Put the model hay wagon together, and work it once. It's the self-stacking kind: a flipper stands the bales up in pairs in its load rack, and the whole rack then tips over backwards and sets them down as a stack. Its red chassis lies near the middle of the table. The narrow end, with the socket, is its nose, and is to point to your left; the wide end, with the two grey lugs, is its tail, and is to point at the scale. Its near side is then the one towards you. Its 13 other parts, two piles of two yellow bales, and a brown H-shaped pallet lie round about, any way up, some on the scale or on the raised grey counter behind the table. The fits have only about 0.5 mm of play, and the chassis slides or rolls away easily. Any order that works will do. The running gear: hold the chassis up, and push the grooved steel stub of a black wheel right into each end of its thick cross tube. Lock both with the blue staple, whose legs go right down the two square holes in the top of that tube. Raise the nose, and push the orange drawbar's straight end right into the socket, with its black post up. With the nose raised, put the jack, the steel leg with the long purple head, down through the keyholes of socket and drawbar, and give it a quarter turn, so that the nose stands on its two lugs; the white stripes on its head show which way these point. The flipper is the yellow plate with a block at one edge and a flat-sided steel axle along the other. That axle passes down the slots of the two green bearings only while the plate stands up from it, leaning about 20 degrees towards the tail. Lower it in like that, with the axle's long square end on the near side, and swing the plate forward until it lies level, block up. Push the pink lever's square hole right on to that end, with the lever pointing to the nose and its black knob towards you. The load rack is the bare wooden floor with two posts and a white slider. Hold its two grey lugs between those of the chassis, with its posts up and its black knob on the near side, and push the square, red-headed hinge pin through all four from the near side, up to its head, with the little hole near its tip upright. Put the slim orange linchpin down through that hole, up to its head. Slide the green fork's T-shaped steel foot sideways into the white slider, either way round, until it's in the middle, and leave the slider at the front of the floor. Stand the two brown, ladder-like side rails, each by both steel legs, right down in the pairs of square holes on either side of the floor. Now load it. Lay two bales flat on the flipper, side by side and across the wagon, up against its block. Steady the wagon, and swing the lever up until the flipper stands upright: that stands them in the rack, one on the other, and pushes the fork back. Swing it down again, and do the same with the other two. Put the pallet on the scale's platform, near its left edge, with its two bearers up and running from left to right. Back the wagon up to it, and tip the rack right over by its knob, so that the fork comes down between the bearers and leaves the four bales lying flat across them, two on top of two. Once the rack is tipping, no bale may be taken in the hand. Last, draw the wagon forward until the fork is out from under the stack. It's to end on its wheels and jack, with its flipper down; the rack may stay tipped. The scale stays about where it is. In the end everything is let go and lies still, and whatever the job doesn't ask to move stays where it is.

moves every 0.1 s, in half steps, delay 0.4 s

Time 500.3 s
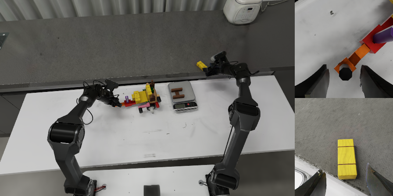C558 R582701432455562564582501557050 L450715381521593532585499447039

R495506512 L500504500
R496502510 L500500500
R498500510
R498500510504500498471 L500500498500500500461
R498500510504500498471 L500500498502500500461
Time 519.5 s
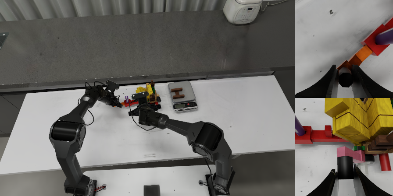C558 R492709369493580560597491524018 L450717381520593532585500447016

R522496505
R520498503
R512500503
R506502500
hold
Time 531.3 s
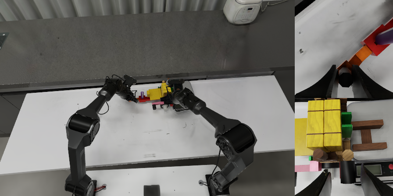C558 R530705380491587549599503513037 L471717390521593530580501440016

hold
hold
hold
hold
R500498500500500502463
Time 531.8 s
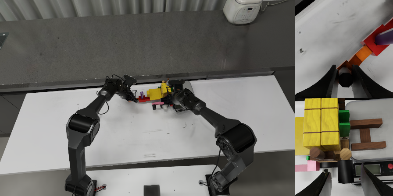C558 R531706380491587549599503513037 L471717390521593530580501440016

R500498500500500502463
R500498500500500500478
R500498500500500500482
R500498500500500500482
R500498500500500500482
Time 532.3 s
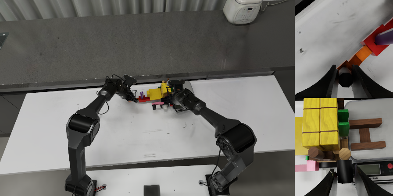C558 R531706380491587549599503513018 L471717390521593530580501440016

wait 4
R508500500
R514500501
R520502503
R524504503
R524508503
R522508503
R520510503
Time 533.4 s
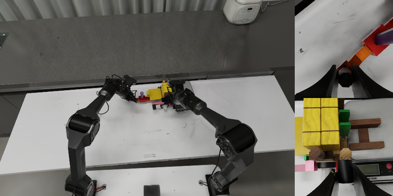C558 R532706380492587549599502513018 L471717390521593530580501440016

R518510503
R518512503
R516512503
R510508502
R508508502
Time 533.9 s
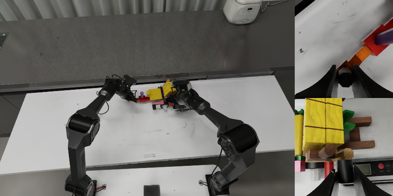C558 R537708381492587549599502512018 L471717390521593530580501440016

R508510502
R508510502
R510512502
R510514502
R510514502
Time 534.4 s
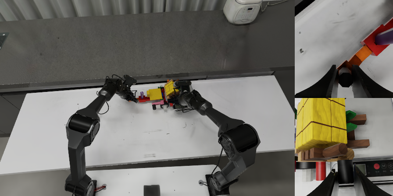C558 R540710381492587549599503513018 L471717390521593530580501440016

R506510502
R504506502
R502506502
R502504502
R502504502
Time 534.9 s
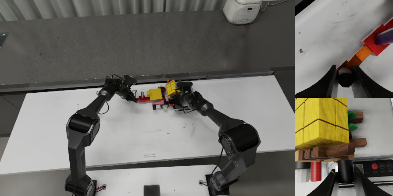C558 R541712381491587549599503512018 L471717390521593530580501440016

R500504502
hold
hold
hold
hold
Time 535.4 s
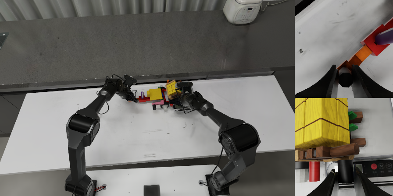C558 R541712381491587549599503513018 L471717390521593530580501440016

hold
R500502502
R504506502
R506510502
R506510502
R506510502
R506510502
R506510504
R506510504
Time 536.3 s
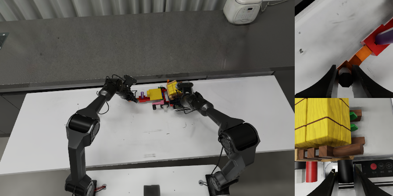C558 R542714381491587549599503512018 L471717390521593530580501440016

R504510504
R502510504
R502510504
R502510504
R502510502
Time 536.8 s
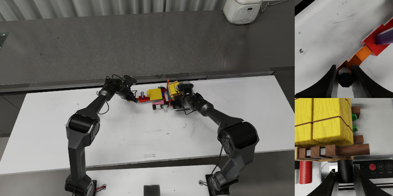C558 R543717381491587548599503513018 L471717390521593530580501440016

R502510502
R500510502
R498512502
R500508502
R500504502
